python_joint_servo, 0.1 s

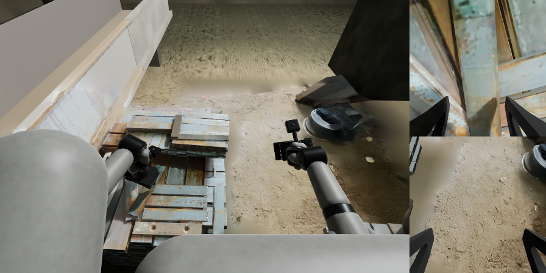R joints 5 14 0 -98 -1 41 -1, 597 -275 106, 74 -12 -66, 3 -98 21, 89. L joints -8 35 -19 -94 13 73 -18, 468 280 48, 13 -1 -99, -37 -93 -4, 57. Torso joints 440. Base. Camera 64 61 717, 69 0 -72, 0 -100 0
right.servo_j([0.085, 0.240, -0.001, -1.707, -0.015, 0.719, -0.014])
right.gripper.move(0.089)
left.servo_j([-0.140, 0.605, -0.333, -1.642, 0.222, 1.268, -0.308])
left.gripper.move(0.057)
torso.move(0.440)
base.move(0.000, 0.000, 0.000)

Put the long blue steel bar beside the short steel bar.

left.servo_j([-0.098, 0.551, -0.266, -1.645, 0.231, 1.300, -0.244])
left.gripper.move(0.058)
base.move(0.000, 0.000, -0.001)
